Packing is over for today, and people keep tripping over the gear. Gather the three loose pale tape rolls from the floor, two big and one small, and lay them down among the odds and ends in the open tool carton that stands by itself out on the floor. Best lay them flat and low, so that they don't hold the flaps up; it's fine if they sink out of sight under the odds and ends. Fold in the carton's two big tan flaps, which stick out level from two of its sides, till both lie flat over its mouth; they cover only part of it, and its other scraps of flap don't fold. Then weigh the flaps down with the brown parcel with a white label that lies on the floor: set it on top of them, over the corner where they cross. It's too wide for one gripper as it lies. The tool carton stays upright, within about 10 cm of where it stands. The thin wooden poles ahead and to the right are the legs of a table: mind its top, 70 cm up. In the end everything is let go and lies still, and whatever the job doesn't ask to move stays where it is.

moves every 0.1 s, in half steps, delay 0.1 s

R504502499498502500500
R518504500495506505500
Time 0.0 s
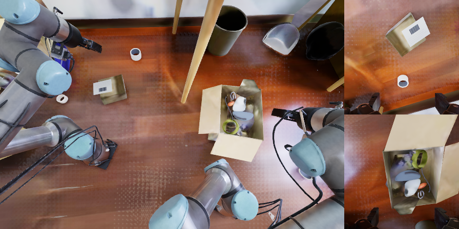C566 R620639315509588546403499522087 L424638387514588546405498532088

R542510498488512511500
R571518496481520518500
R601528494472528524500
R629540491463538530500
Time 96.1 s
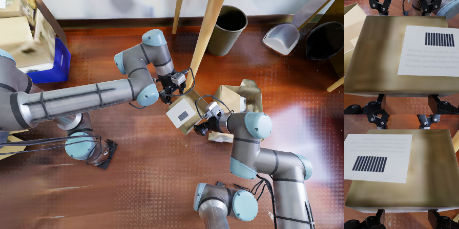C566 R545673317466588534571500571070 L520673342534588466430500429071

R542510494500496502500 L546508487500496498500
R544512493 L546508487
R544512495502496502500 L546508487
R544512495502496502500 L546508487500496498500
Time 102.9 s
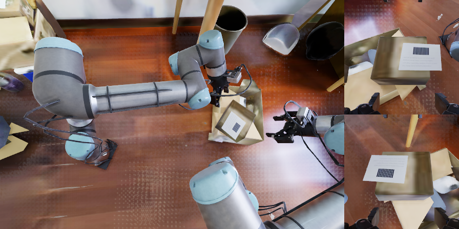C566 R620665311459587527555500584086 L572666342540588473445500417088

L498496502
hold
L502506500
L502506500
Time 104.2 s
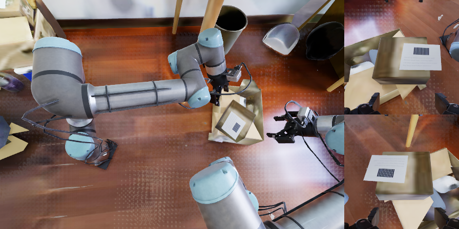C566 R621665311459587527555500584087 L572665343540588474445500417088

hold
hold
hold
hold
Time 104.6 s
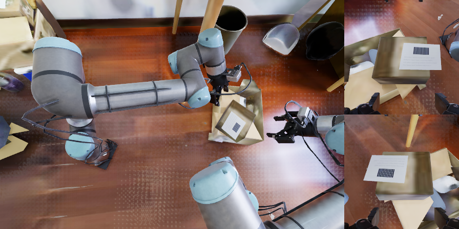C566 R621665311459587527555500584087 L571665343540588474445500417088

hold
hold
hold
hold
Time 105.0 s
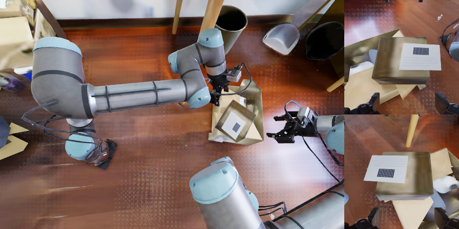C566 R621665311459587527555500584087 L572665343540588474445500417088

hold
hold
hold
hold
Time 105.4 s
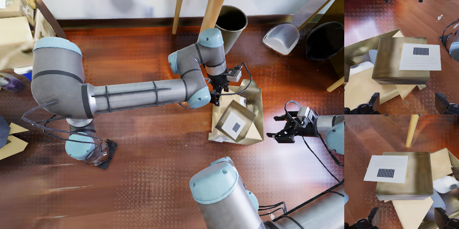C566 R621665311459587527555500584087 L572665343540588474445500417088

done
